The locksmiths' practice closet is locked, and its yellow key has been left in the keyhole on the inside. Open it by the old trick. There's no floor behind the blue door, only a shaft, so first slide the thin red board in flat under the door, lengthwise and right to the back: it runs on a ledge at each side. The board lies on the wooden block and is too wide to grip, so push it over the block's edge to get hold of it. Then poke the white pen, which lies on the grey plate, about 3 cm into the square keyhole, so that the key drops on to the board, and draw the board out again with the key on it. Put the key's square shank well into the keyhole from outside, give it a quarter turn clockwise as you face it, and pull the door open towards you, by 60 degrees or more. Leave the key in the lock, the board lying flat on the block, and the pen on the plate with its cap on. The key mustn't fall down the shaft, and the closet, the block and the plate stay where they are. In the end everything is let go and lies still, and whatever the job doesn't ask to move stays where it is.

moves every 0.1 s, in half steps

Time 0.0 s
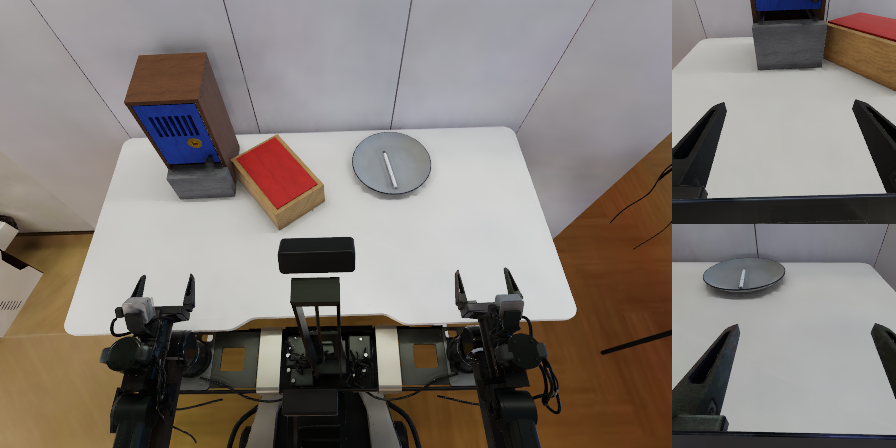C561 R573681323496500600600500504098 L407685321496505600600502504098

L501496513492500497500
L500494527483500493500
L502490560464498485488
L505488587451500480488
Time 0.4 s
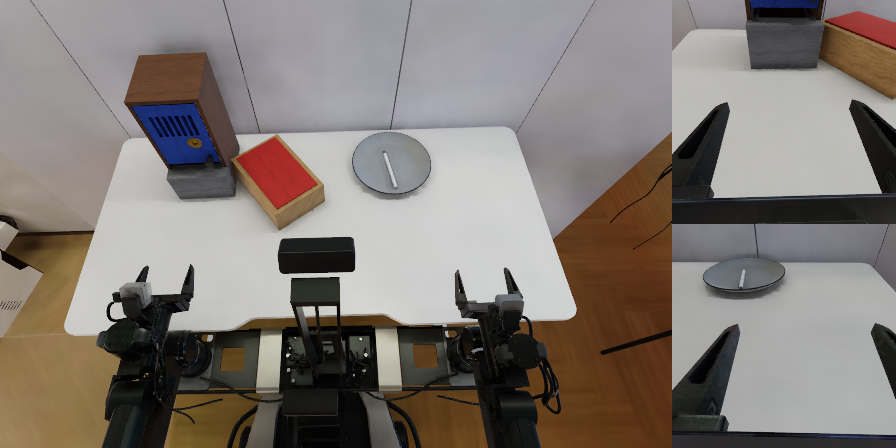C561 R573681323496500600600500504098 L408682326497514599600496504091

L506494619443494477483
L519496646438496473489
L544500666435492474483
L559502679435484474488
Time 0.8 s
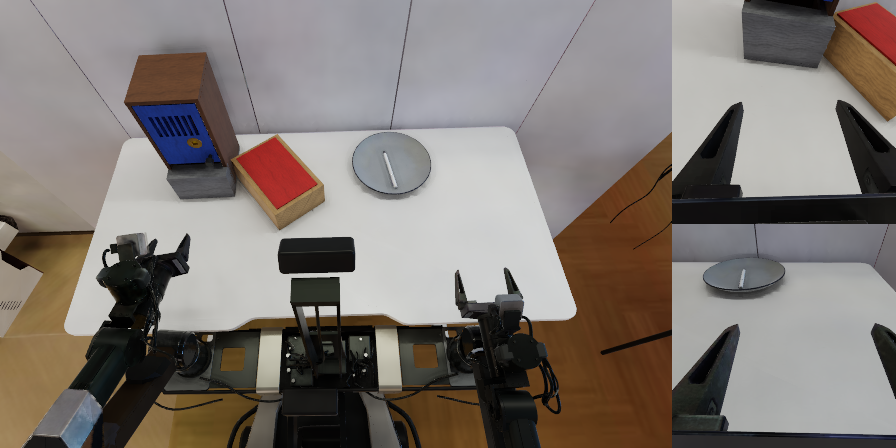C561 R573681323496500600600500504098 L409678343496537593598483511070

L590512684439474479484
L616518683444466485489
L642526674453462494489
L660532665460458501494
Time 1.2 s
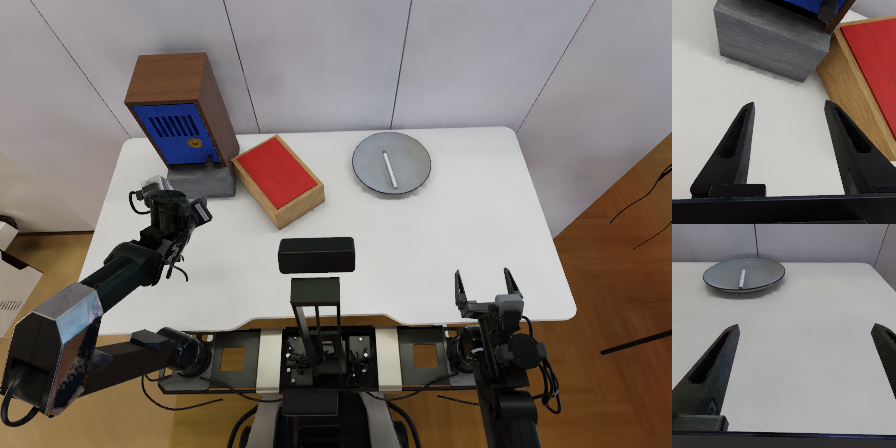C561 R573681323496500600600500504098 L419675364486557581592476532053

L667538655468458507500
L670540647476458510500
L658554634480460511500
L643564621485464511500
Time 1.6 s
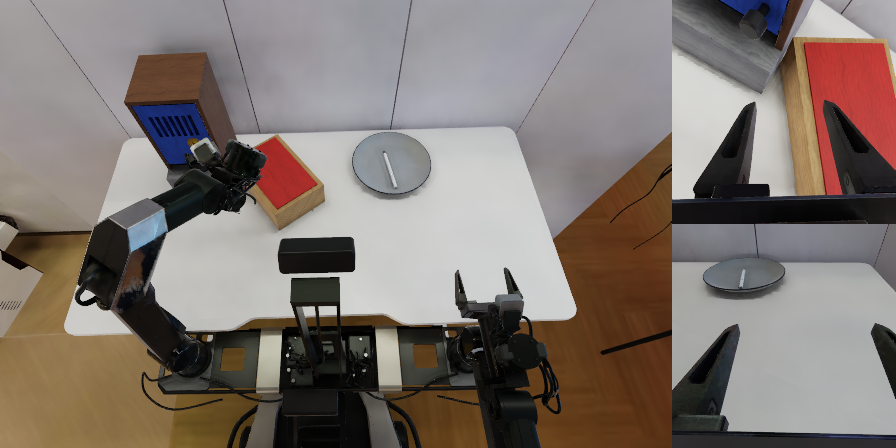C561 R573681323496500600600500504098 L437676383470565570582480554052

L602576584489476509500
L567584550491488509500
L531566519491500509500
L506528502495502504500
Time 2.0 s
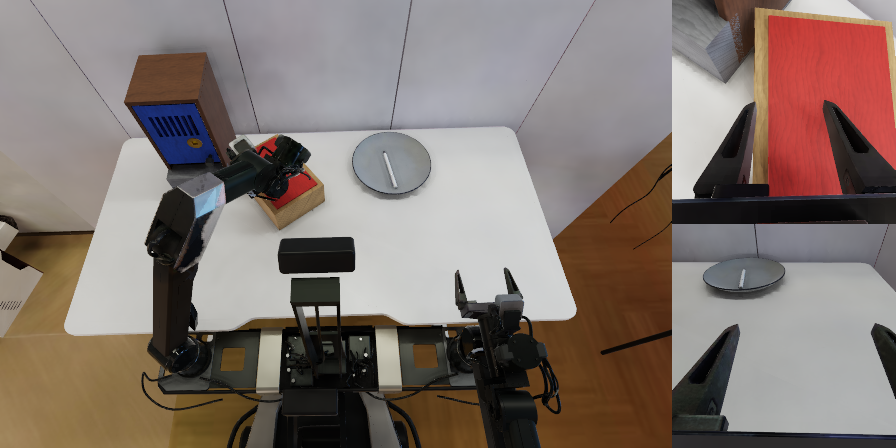C561 R573681323496500600600500504098 L447687391462567564578486561052

L503504502
hold
hold
L503504500
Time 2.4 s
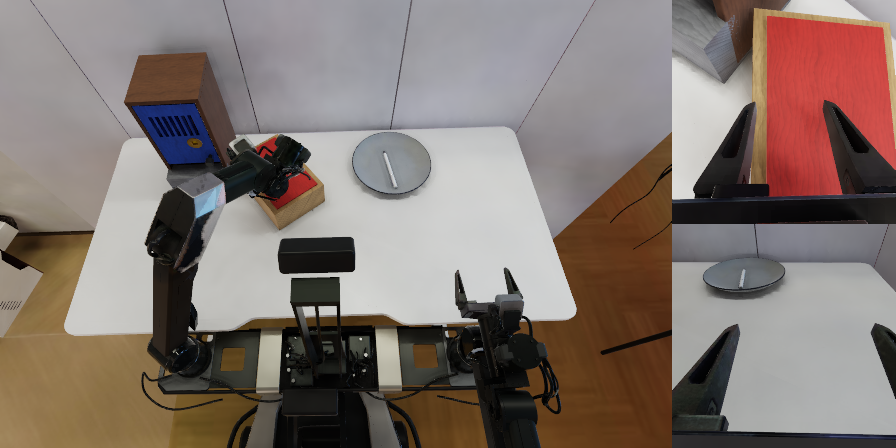C561 R573681323496500600600500504098 L448687391462567564578485561052

hold
hold
hold
R491486506500494493500 L506514499
R484474513501490488500 L508524499499502502500
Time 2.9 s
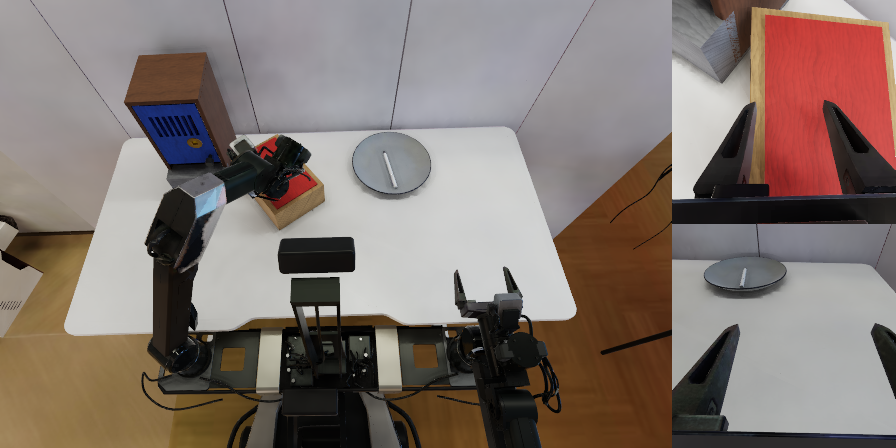C561 R572681323494501600600497506098 L448688391463566565578484561052

R463442528503476475489 L507532497
R448416542505466462489 L504538498
R432406562507458456485 L501528498
R422410575508454454490 L501514498
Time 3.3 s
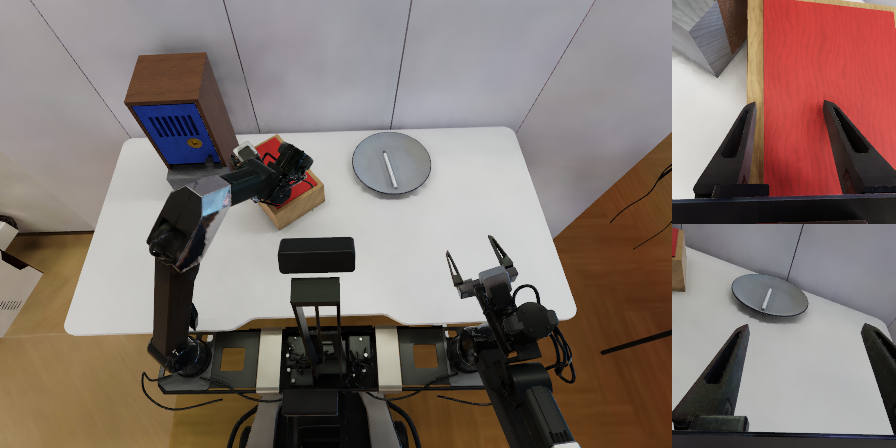C561 R560664332469500595590469530081 L449692391463566565578485560052

R420424588511454454486 L511506505
R425434599517460456490 L522506513
R418456609520458458485 L539508528
R409472612522452459490 L551508536
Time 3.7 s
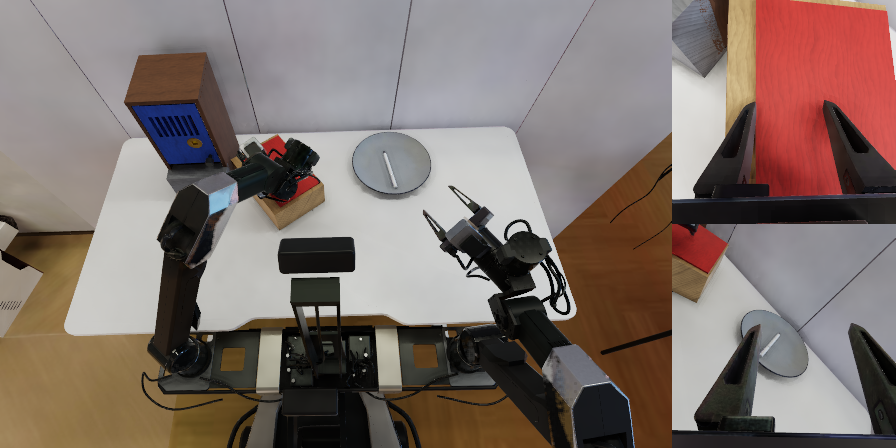C561 R546652348445501583566440545065 L452692394463566565578485560052

R409500614525454461485 L546512532
R409516614530454465490 L536516525
R406546605530454468489 L521514512
R408562599532456472493 L511516505
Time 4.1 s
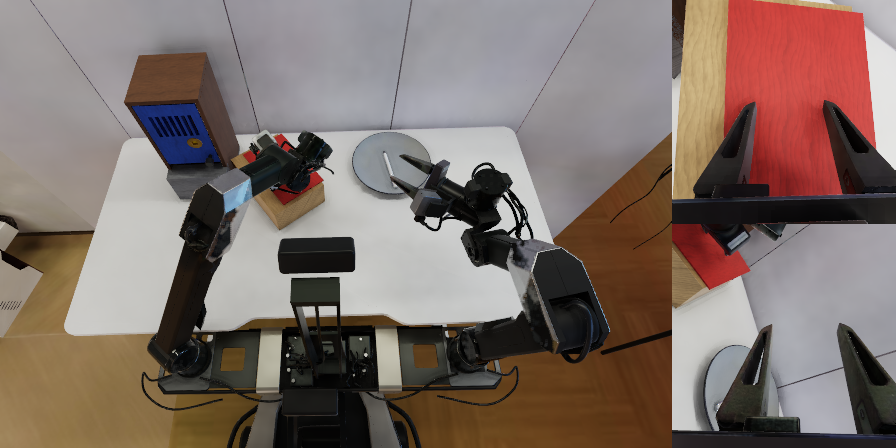C561 R526655371419503558527413542046 L458691399463565566578484560052

R411586584533456477493 L506500499
R414600574534456480500 L504488498
R421620557534458483500 L494454501497506498500
R426626543535460485500 L487424505497514498500
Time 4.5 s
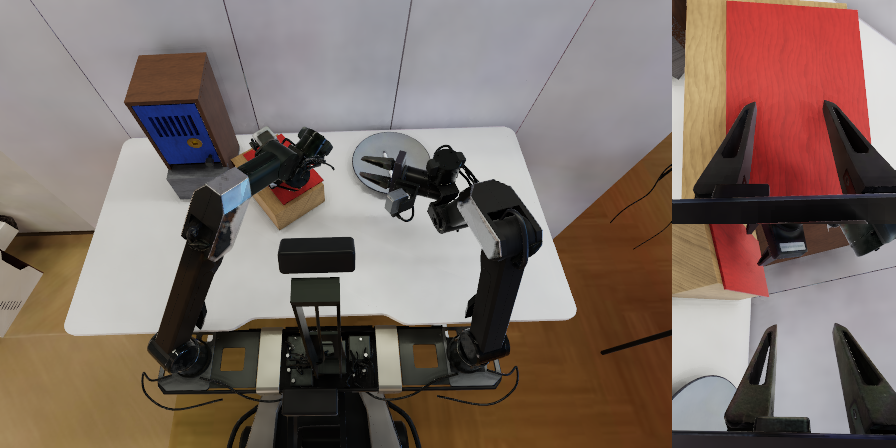C561 R512671382406503535506403524041 L459689398464567564580487558052

R432624533530466489500 L465396507500524497500
R434614527527470492500 L448376507502532494500
R445568522515482496500 L444376500507530493500
R456528520504492498500 L447384495511526495500
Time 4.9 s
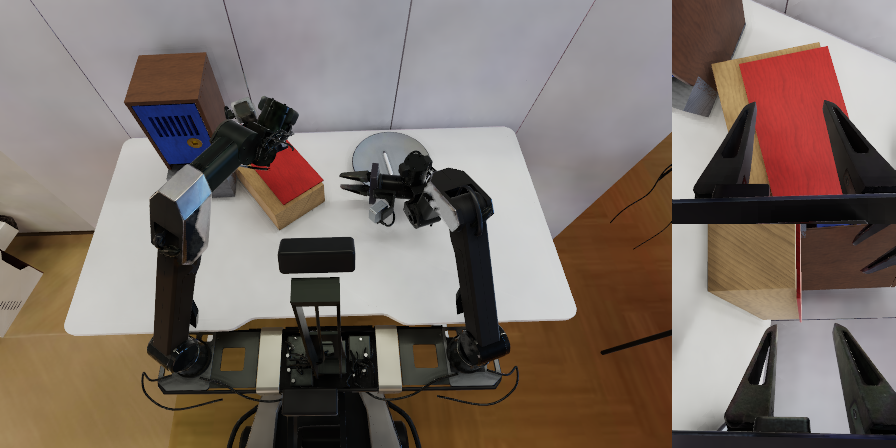C561 R499693388401505516496400507041 L452668399481569570592488537052

R475496511 L464416492510518497500
R489494505 L473446493507510497500
R496500499 L485474497
L490490500
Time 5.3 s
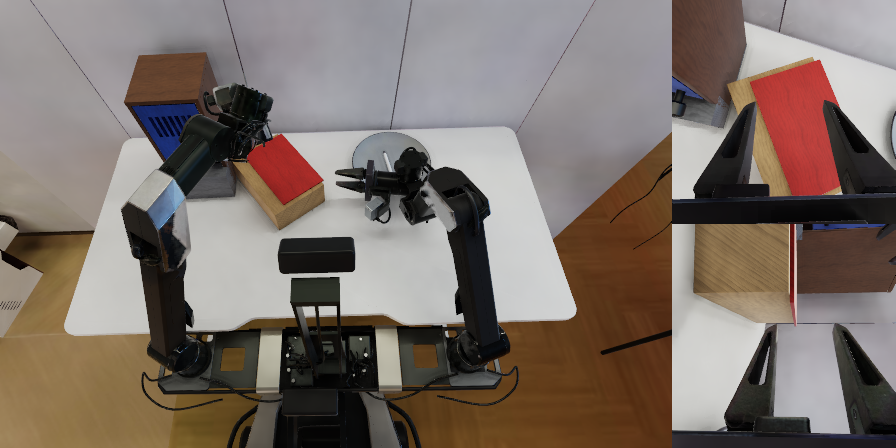C561 R497691389401504515497400505041 L448659398487567573595486529052

L496496502
L499498502
hold
hold
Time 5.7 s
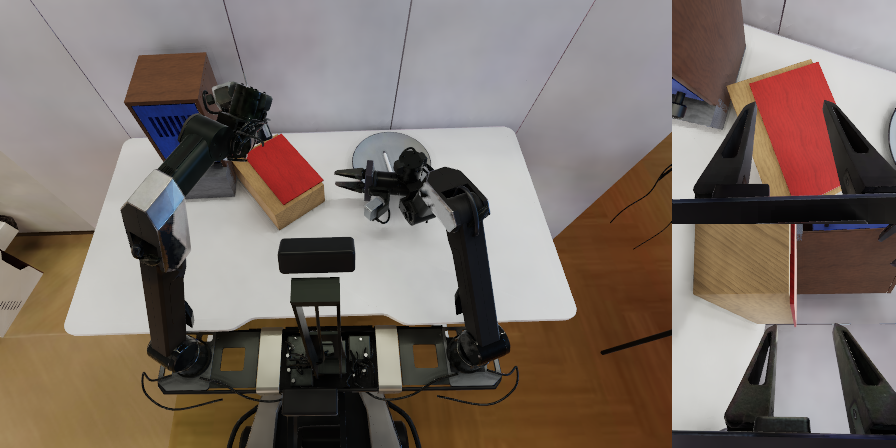C561 R497691389401504515497400505041 L448658398487566574595486529052

hold
L500514500498494499500
L504526498498490499500
L515562493496478499500
L525592489494470498500
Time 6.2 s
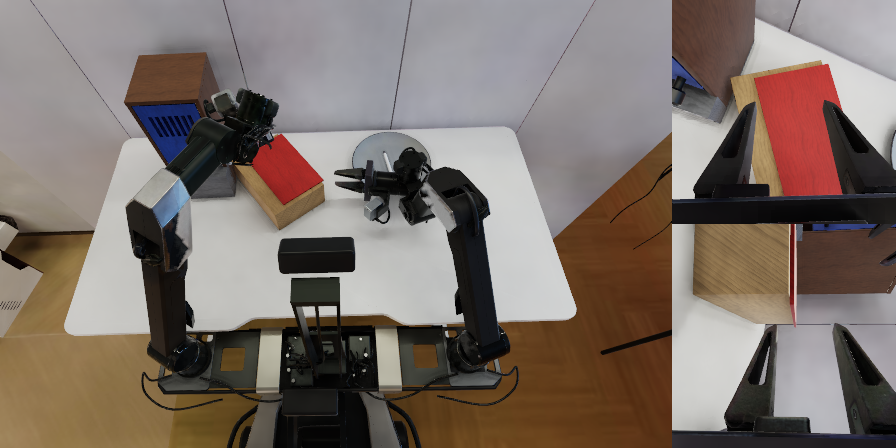C561 R497691389401504515497400505041 L447664398480567572589483542052

L534620480495466504500
L533632474500462507500
L528618478497480508500
L518600488495496507500
